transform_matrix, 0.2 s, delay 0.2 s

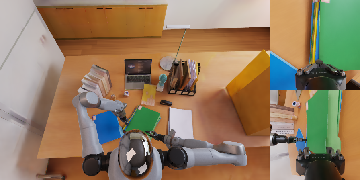R 252 -129 94, 45 68 -58, -30 -50 -82, 61. L 354 44 39, -22 -26 -94, -49 -81 34, 0. Camera -83 11 1361, 53 -4 -85, -6 -100 1
right matrix: 0.844 -0.296 0.448 0.252 -0.537 -0.495 0.683 -0.129 0.019 -0.817 -0.577 0.094; gripper: 0.061
left matrix: 0.845 -0.487 -0.223 0.354 -0.533 -0.805 -0.260 0.044 -0.053 0.339 -0.939 0.039; gripper: 0.000

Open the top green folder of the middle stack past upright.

right matrix: 0.839 -0.307 0.449 0.258 -0.544 -0.494 0.678 -0.114 0.013 -0.813 -0.582 0.131; gripper: 0.060
left matrix: 0.840 -0.478 -0.257 0.358 -0.539 -0.785 -0.305 0.050 -0.056 0.394 -0.917 0.051
